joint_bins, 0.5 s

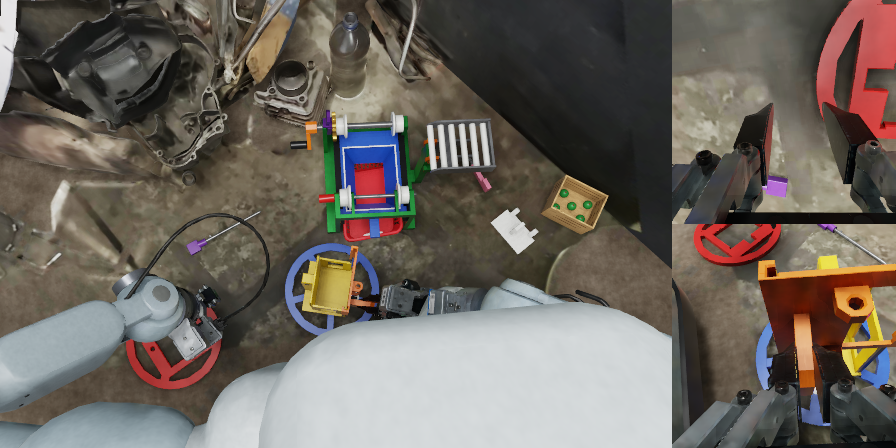R joints -76 35 -20 121 8 -20 -17, 170 -6 204, 17 69 -70, 97 -24 0, 10. L joints 40 -19 55 -108 52 1 39, 201 295 85, 8 -9 -99, -52 85 -12, 32. Camera 104 48 1194, 22 -2 -98, -9 -100 0

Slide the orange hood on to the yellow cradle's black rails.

128 128 128 128 128 128 128 0 125 119 130 137 128 122 144 79
